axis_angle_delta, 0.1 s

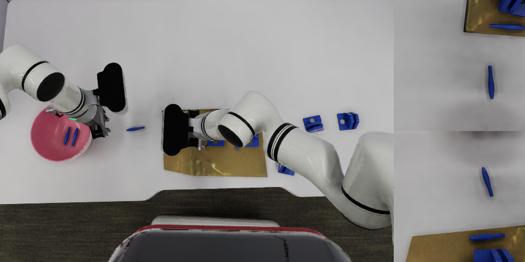R 322 78 38, 17 36 -92, 99 -2 17, 19. L 324 275 79, 0 0 -100, -98 -18 0, 23. Camera 143 7 861, 21 5 -98, 1 -100 -5

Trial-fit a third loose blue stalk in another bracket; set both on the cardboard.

right position: 0.2 0.2 -0.4; rotation: 0.90 -0.43 0.12 0.3; gripper: 0.0
left position: 0.0 0.0 0.0; rotation: -0.34 0.07 0.94 0.1; gripper: 2.3
